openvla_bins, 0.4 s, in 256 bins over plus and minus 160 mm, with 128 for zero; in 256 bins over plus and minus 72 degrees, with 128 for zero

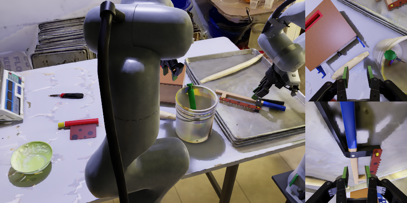R 459 -31 1406, -37 59 72, -41 59 -69, 40. L 73 -110 1292, 14 61 78, 70 49 -51, 44. Camera 966, -1 -77 -64

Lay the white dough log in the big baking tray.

128 128 128 128 128 128 118 84 183 172 121 161 172 127
